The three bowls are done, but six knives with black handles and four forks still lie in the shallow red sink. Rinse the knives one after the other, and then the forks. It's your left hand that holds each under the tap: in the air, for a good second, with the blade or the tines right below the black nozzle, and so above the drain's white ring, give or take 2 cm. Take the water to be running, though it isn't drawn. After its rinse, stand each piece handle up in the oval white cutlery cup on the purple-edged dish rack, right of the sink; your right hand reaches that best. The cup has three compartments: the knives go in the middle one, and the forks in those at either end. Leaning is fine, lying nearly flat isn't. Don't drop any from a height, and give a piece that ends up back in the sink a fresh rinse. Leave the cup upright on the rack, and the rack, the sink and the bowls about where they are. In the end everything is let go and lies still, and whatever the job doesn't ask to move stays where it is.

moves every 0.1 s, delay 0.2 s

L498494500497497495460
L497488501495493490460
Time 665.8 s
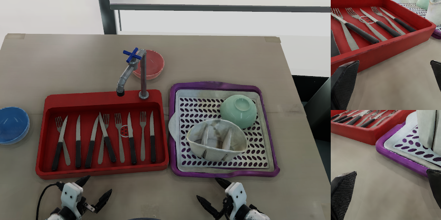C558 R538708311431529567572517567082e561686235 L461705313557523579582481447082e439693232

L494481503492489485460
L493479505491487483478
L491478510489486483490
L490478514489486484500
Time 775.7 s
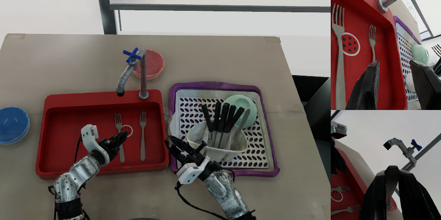C558 R508664331424479562555429544014e563683262 L475693348549535580563423495034e451691273

R527484502481504513490 L492515507495496520500
R528484503481505513490 L492514507494496520489
R530485503481507513490 L492514508494496520489
R532486504480508512490 L491514507494495520493
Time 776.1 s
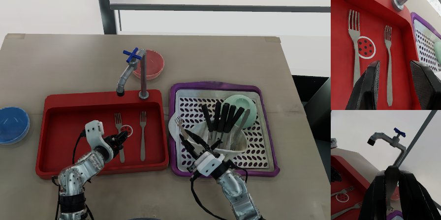C558 R517658332431482570569451554014e567680259 L474697351538549579579438500033e451689276

R534487505480509512490 L492515506494495520500
R537488507480511510490 L493513505494496519500
R538490507481512509490 L493513505494496519500
R541491508481514507490 L493513504494496520500
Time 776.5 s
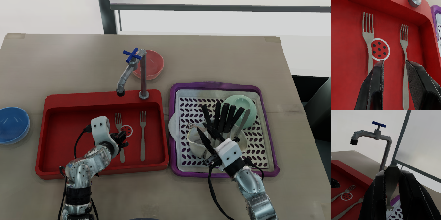C558 R527653334440488579578473556014e571675258 L473700353525559577589454506024e453686279

R544492510481515506490 L493513504494496520500
R545494510482517504490 L493512503494496520500
R545497510483517503490 L492511502495496519500
R532500507488513501490 L494508501496497514500
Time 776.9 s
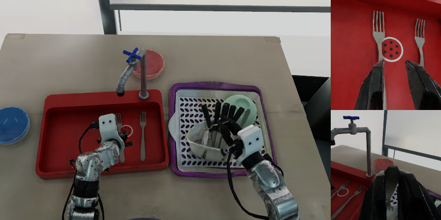C558 R541649337455504589589493546014e575666258 L472704354508569572597477512024e456683283

R529502507490512500490 L494505501498497511500
R527502507491511498490 L494503501498497510500
R528502507491511497490 L495503501499497509500
R524504505492510498490 L495501502499497508500
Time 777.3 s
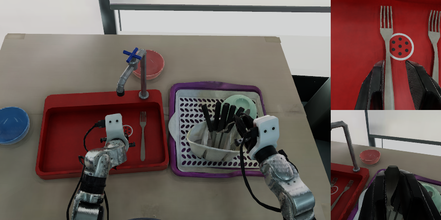C558 R550647339466515593594499534014e576660260 L472707354497572569599491514024e458681285

R521506504493509498490 L496500502500498505500
R518505504494508498490 L496499502500499503500
R516503504495507498490 L496499502
R515504503495506498490 L496498502
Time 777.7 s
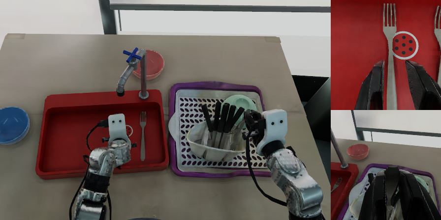C558 R556647341476523594597499524014e576655261 L472708354491573567599498515024e459680285

R515504503496506498490 L496497502
R515503502496506497490 L496498502
R514502502497506498490 L497499501
R511502501498504498490
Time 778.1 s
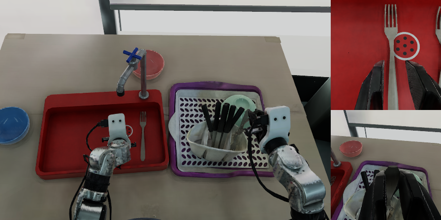C558 R560648343482528594598499519014e576653262 L471708354490573567599499516024e459680286

R508502501498503499490
R507501500
R507501500
R507501500
